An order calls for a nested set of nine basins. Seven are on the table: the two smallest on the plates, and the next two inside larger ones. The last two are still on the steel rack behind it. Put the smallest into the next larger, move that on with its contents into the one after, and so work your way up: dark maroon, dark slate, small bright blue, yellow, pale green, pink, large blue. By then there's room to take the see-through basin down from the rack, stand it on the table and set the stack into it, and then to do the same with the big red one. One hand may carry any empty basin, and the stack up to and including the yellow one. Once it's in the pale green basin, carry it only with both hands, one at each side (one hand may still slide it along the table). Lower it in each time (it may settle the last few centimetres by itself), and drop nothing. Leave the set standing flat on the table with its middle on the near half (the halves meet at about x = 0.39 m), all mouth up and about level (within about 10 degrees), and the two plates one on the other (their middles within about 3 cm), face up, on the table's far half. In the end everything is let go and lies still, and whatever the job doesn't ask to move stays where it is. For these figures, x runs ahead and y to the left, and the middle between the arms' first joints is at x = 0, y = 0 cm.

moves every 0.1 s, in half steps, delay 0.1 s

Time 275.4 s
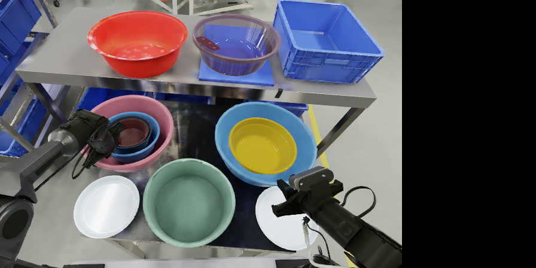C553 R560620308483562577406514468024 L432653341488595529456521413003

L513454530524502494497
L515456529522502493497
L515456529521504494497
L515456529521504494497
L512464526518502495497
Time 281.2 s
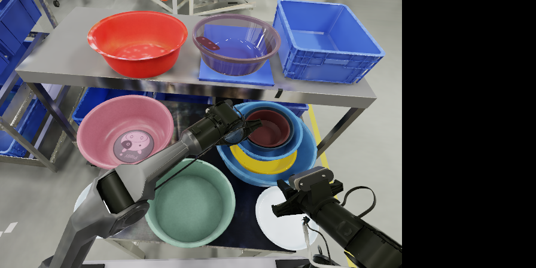C553 R560620308483562577406514468024 L536640347533586540412543481003

L513560509495504509497
L507546504496502507497
L504540501496502505497
L501526498
L500516500
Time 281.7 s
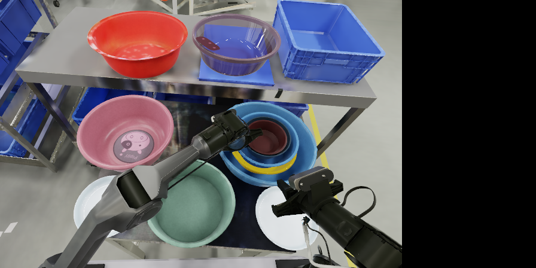C553 R560620308483562577406514468024 L538649348531587538410540482003

L498512499
L497512497
L495512496
L495512496
L497510497
L498506499
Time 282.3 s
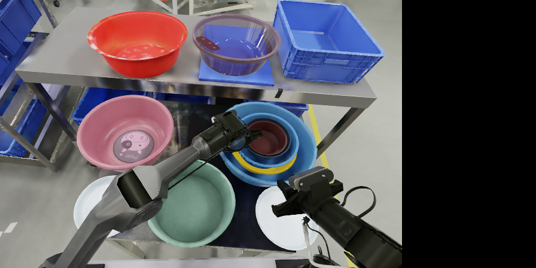C553 R560620308483562577406514468024 L538649348531588538410539482003

hold
hold
hold
R501500498 L497502500499500502516
L497502500499500502516
L490480496501500498511
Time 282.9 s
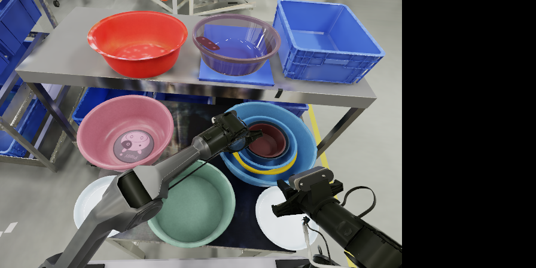C553 R560620308483562577406514468024 L538649348532587538410540482018

L480460493504500498500
L474428490509498492500
L473408492512498486500
L440416490511490488500
L407432487507484492500
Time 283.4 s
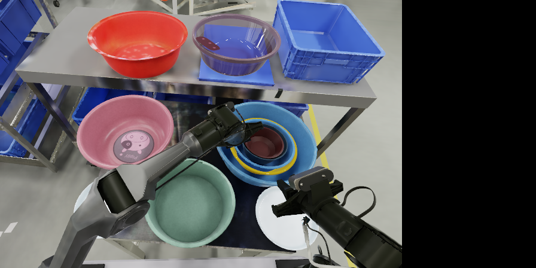C553 R560620308483562577406514468024 L532631345539581544415550484018

R484506518491500495500 L383452485503480497500
R468512536484498491500 L373464484503478497500
R446516564476494484506 L373470481503478497500
R432516584472492483506 L373474481503478497500
R428520599469490484507 L376478481501478498500
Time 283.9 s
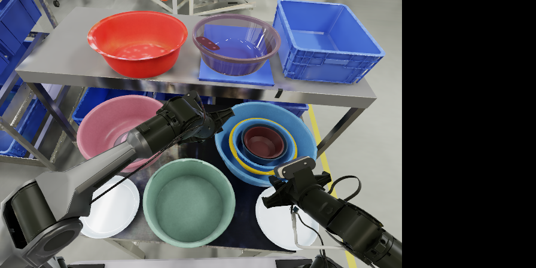C553 R554624316490573567409520464029 L509619342537577552421555473018

R430524604468488485505 L376484481500478500500
R433528606465488485500 L377488479500478500500
R436524606467488487500 L377492479500478500500
R449518588471490490500 L378498478500478500500
R460512569475492492500 L379502476499478502500
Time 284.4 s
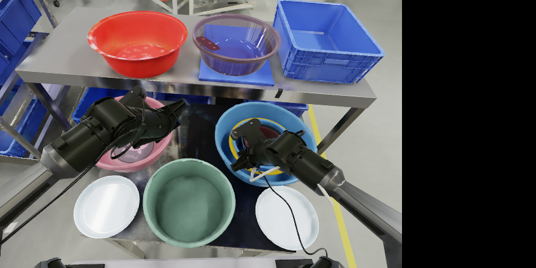C553 R539635340498589545416523451033 L482607335532572562430562465018

R480496535486496498500 L381504475499478502500
R492482509495500503500 L384506475497478503500
R501472493499502507500 L399512478495480503500
R501468490502504510500 L417520485492484503500
R501468490502504510500 L455532500489492506500
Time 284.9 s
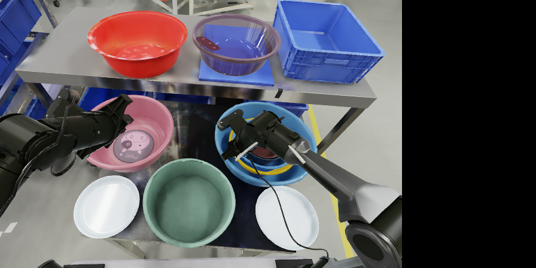C553 R537639346501593538418522447033 L456597327524564573440569459018

R501468490503504508500 L485544511486498507500
R501470493502502507500 L504550517483500507500
R500478494 L508552521483500507500
R500488497 L508550521483500507500
R500496497 L510550522485500505500
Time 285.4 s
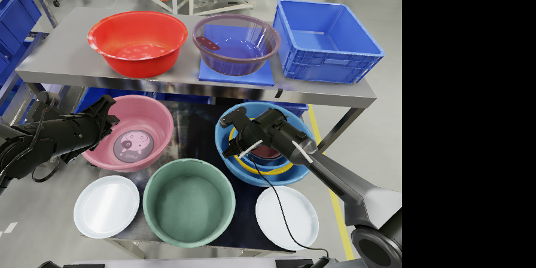C553 R537635345498592538417520448033 L454597326523564573440569458018

L508546521485500505500
L507536517488500505500
L505520510495500503500
L502508504
hold
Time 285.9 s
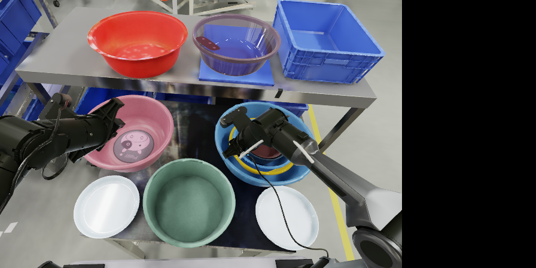C553 R537635345498592538417520448033 L455603328522569569439564454018

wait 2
R500520500
R500538500
R498558499
R499568502
R502572504
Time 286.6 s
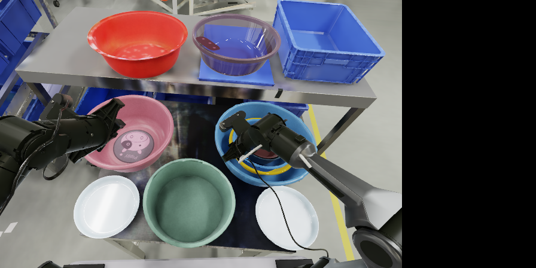C553 R537642344497592538417519447033 L455603328521569569439564454018

R503576505
R505566507
R505556507
R503538505
R503524503
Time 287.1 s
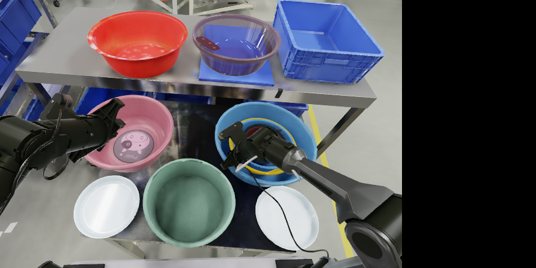C553 R537651345497592539417519447033 L455603329521569569439565454018

R504516501
R503514500
R503514500
R503514500
R501510498500500500467
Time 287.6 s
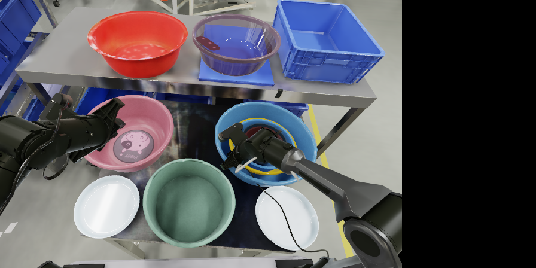C553 R537652345497592539417520448033 L455603329521569569439565454018

R501508498500500500467
R500508497498500499479
R501506496498500499479
R500506497498500499479
R500492497
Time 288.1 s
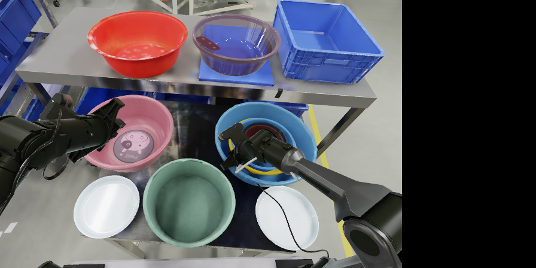C553 R538652345497592540417520448022 L455603329521569569439565454018

R501476498500500500490
R503458497
R502440494499496502490
R501428493
R498420496503492503490
R497430503507492504490
R498444509510494504490
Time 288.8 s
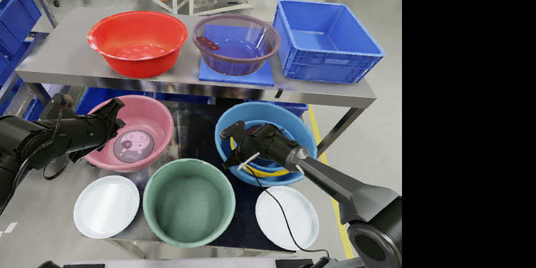C553 R538647342498594534417517447021 L455603329521569569439565454018

R498454511510496504490
R498458514511496502490
R498458514511496502490
R497456516511496502490
R497464513509496502490
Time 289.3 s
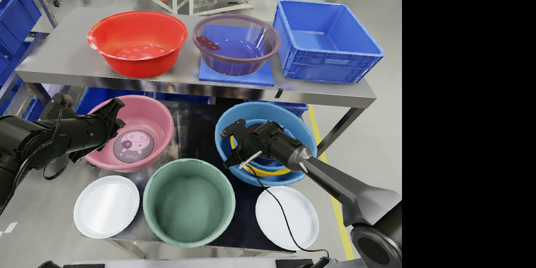C553 R538644342497593535417517447021 L455603329521569569439565454018

R499476510507496501490
R502490504
hold
hold
hold
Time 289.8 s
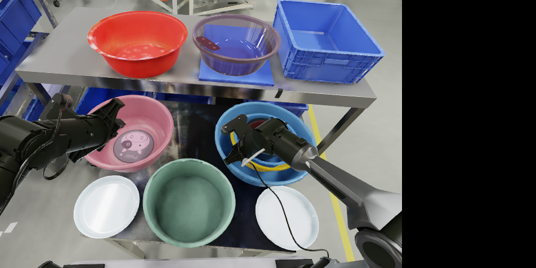C553 R538641343496592538418518446021 L455603329521569569439565454018

hold
R497474497
R492446493500498500490
R477410480504486501490
R465390467507476501490
R447400454513464501490
R437416447515458498490
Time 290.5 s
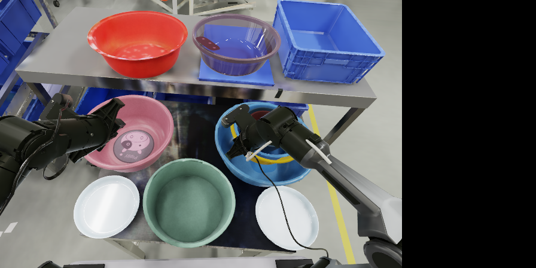C553 R534624340492591542424521439021 L455603329521569569439565454018

R427436444515454498490
R423448445517454496490
R417456443518454497490
R410460439517456499490
R402468435514462502490
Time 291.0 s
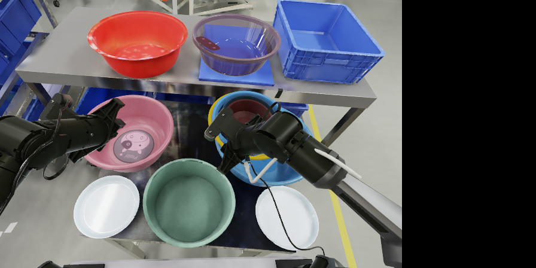C553 R519613327479586546447530421021 L455603329521569569439565454018

R399472433510466506490
R399482427504476511490
R397490423497486516490
R400506420488496516490
R403518420483504517490
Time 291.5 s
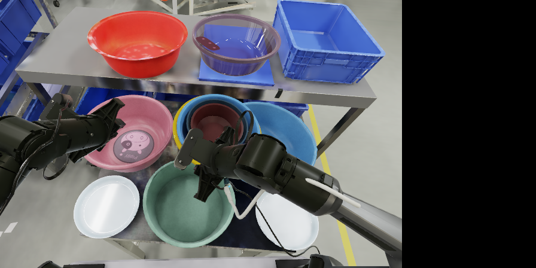C553 R500609310466584543460528413021 L455603329521569569439565454018

R411532422478512516490
R419542423475518513490
R434546439478520507490
R446546452483520504490
R467530474490512502490
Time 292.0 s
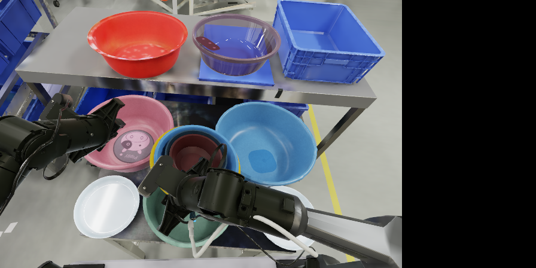C553 R486618295466588533448511415021 L455603329521569569439565454018

R481514488497506503490
R489502498
R490500499
R490500499
R490502499
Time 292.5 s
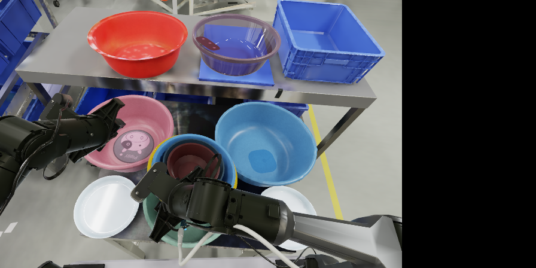C553 R485619294466588533446510416021 L455603329521569569439565454018

R493502499
R494502500
hold
hold
hold
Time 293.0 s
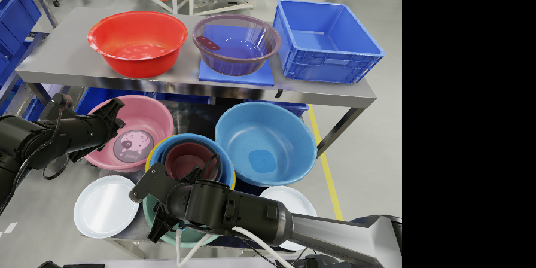C553 R484619294465588533446510416021 L455603329521569569439565454018

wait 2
R493518486495506496490
R487534472494512492490
R482566463493516486490
R482588463496518480490
R490592475500516476490
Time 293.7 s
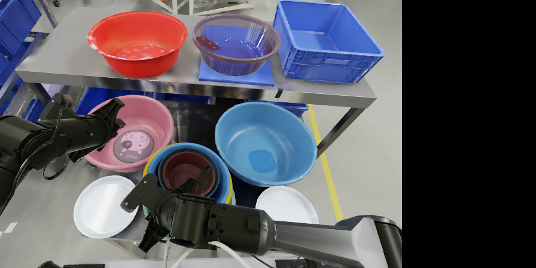C553 R480628289471590533442511420021 L455603329521569569439565454018

R498592485504514474490
R507580492507510477490
R513568498509506478490
R514554502507504483490
R517544505508504485490
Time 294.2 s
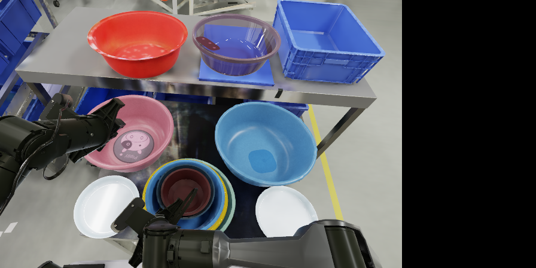C553 R476645286484592537440521423021 L455603329521569569439565454018

R522528506505504488490
R526512507504504490490
R526504507502504491490
R526500507504504490490
R527500508504504490490
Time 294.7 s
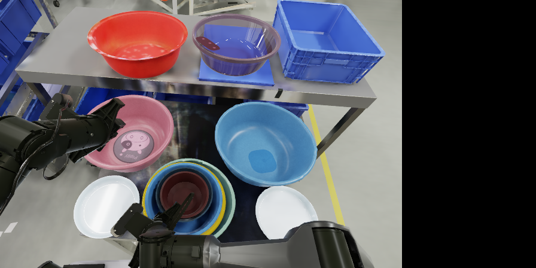C553 R476648286484591537440521423021 L455603329521569569439565454018

R527500508504504490490
R526500507502504491490
R520498504502504494490
R513496503
R506496502
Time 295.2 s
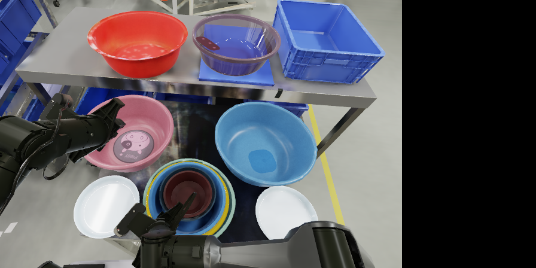C553 R478648287488591539440524424021 L455603329521569569439564454018

hold
hold
hold
hold
R500500500500500500515
R500500500500500500515
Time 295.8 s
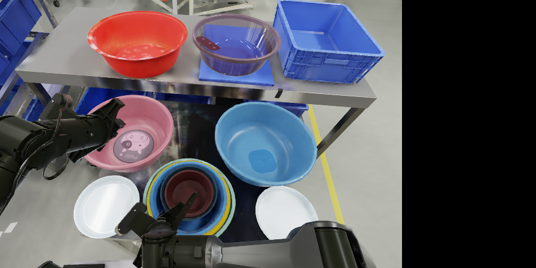C553 R479648287488591539440525424023 L455603329521569569439564454018

R497476495500500506512
R495460488499500510500
R507458504496508520500
R519464524493518529500
R536480535489526533507 L509520489500508506500
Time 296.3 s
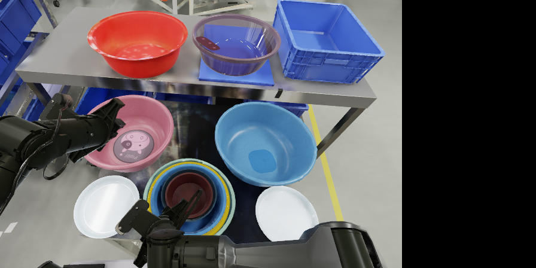C553 R481639288481589541437521425035 L455603329521569569439564454018

R550494544487532533507 L517540478499514510500
R558502540485532535508 L525562463502524515516
R560506534485534535505 L528572456506530521516
R561512527484534536507 L530578451507534522521
R560516526485534538506 L530582451509534524515
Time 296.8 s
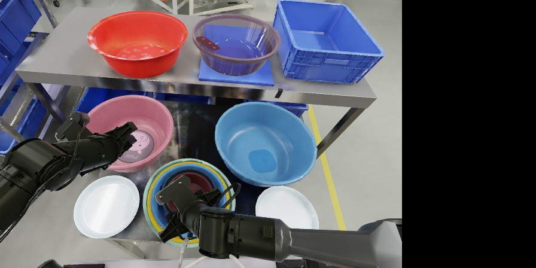C553 R497635297471586542419501442048 L460617321525572564426557465041

R557518526485534538507 L530582451509536524513
R553518528487534536500 L528582453507536522507
R549516530487534536500 L527582454506534521500
R546516533488534538500 L524582455506534521500
R543514533488534538500 L519570461505530518500
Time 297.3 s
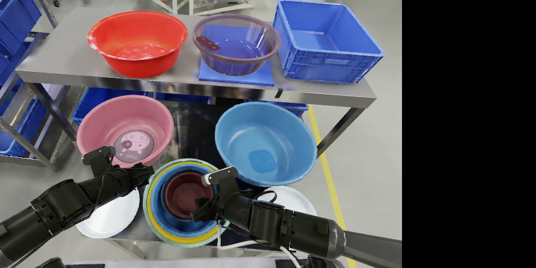C553 R515635304463580547409479464054 L465636310530575559411545488053

R540514530488534538500 L512558468504524517500
R540516527488534538500 L505534483502514510500
R540518524488534538500 L498516493502506507500
R531516522488530535500 L496506499
R520514520491524532500 L494504500
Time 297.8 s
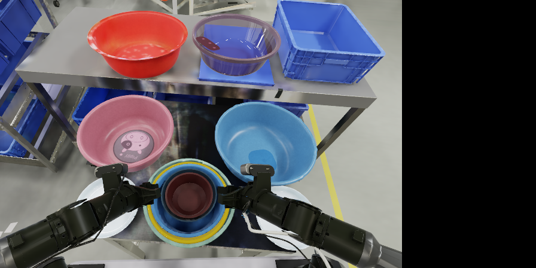C553 R530636309460573555409459488054 L467643306533575557409540500053

R498512514493514523500 L492504501
R484510510495506514500 L492506501
R475508507495500512500 L492504501
R474508509495500512500 L492506501
R474508509495498509500 L493506499
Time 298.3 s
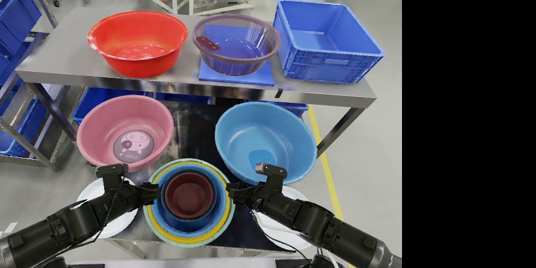C553 R534637310459572556412453494054 L467643307532575558408540500053

R472508507495500509500 L494504500
R476508506496498507500 L496504499
R483502504498500506500
R489498504
R496500502
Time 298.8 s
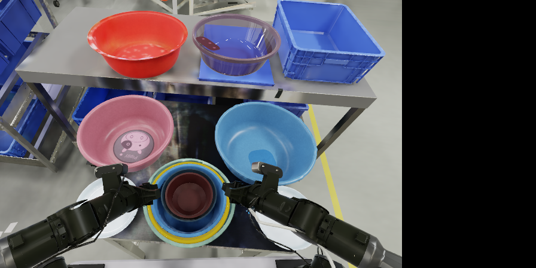C553 R531638311456572555413451495054 L467643306531576558408539499053

R496498502
R499496502
R499496502
hold
hold
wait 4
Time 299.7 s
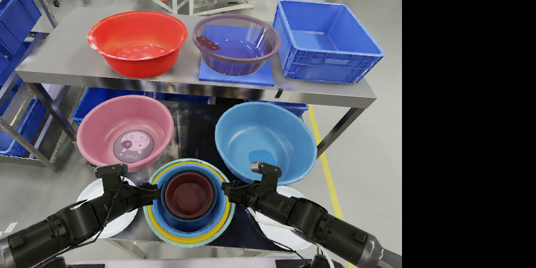C553 R530638311456571555413450495054 L466643306531576558408539499053

hold
R503520500500500500496 L503516500500500500506
R504540501 L504532501498500499506
R500560500 L511546502
R497572497 L520550502
R490564496 L521544503
R485552492 L523538501
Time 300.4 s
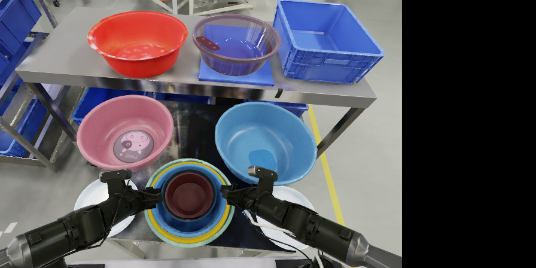C553 R530647312456571556414450496051 L467653306530577557407538498058

R489532491 L516522500
R498520493 L510508501
R507514495500498494500
R510512495498498493500
R510512495498498493500
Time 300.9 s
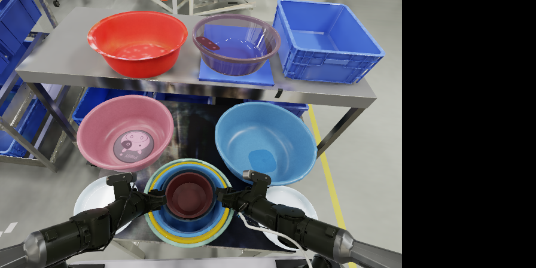C553 R527650312454570555415448495051 L469655307532575557408539499058

R510512495500500494500
R510510498500502494460 L498502499500500500460
R510508498498502496460 L498502499500500500460
R504502498500500497464 L501500498500500500460
R503500500500500500464 L503500497500502500460
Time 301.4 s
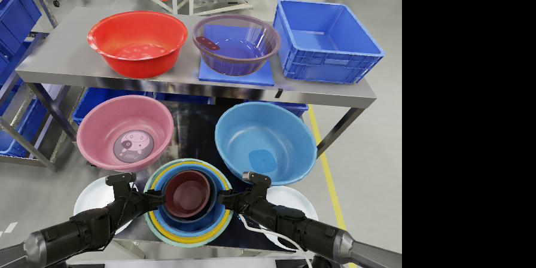C553 R528651311456571555414450495037 L469655307531576558408539498044

R503500500500502500464 L503500497500502500460
L503500497
R500490500 L504490498
R499480502502500501490 L504480498
R497460500 L503460497501502498490
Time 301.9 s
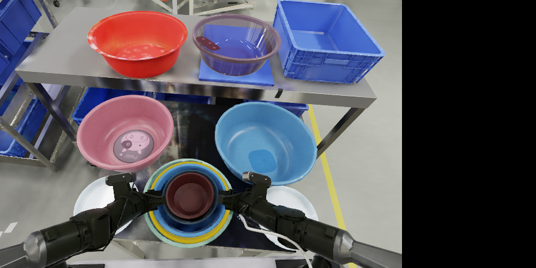C553 R528651311456572554413450495037 L469655307530576557408538498043

R494442500 L498442499
R489428501 L494426500507504498490
R487422502506500502490 L490420502507504498490
R489440504506500502490 L495438503507504498490
R495460506506500502490 L500458506507504498490
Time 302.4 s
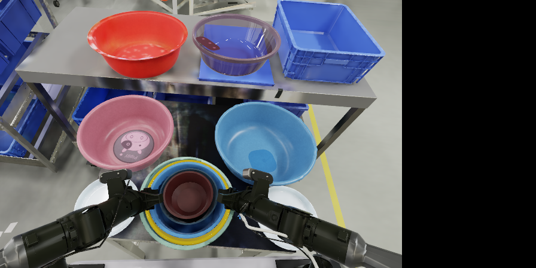C553 R526642309456573553413451496037 L467647305530578555408538497043

R495474509507500504490 L503470508508504497490
R496476510507500504490 L503474508508504497490
R496476510507500504490 L505474510510504498490
R496476510507500504490 L505474510510504498490
R496480510506500502490 L503476508508504497490
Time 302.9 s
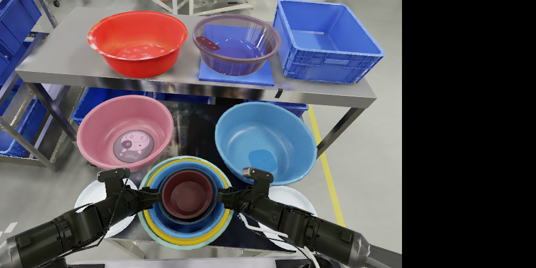C553 R526641309456572554413451496037 L467646305530577556408538497043

R498484509 L505482507507504498490
R499490504 L506488505
R500494503 L506492502
R500496503 L507494501
R500498503 L506494500
